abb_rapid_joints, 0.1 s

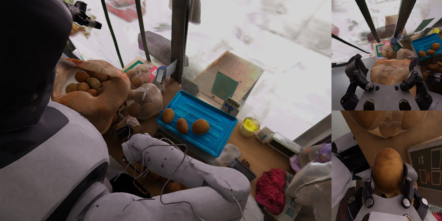R joints -10 -53 -24 -125 -25 29 54, 231 -29 84, 13 30 -95, 93 -37 1, 71. L joints 65 -22 -106 -121 11 12 -74, 460 350 489, 79 -21 -57, -26 -97 1, 120. Camera 60 -326 958, 42 33 -85, 61 -79 0
T_ROB_R: MoveAbsJ [-10.1,-53.5,-23.9,-125.1,-25.3,28.7,53.7], vmax, fine, tool0;
T_ROB_R: g_MoveTo 71.3;
T_ROB_L: MoveAbsJ [64.8,-22.1,-106.2,-120.8,10.8,12.1,-74.5], vmax, fine, tool0;
T_ROB_L: g_MoveTo 120.2;

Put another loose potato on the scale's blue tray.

T_ROB_R: MoveAbsJ [-9.9,-53.4,-23.8,-125.4,-25.5,28.7,53.6], vmax, fine, tool0;
T_ROB_R: g_MoveTo 30.6;
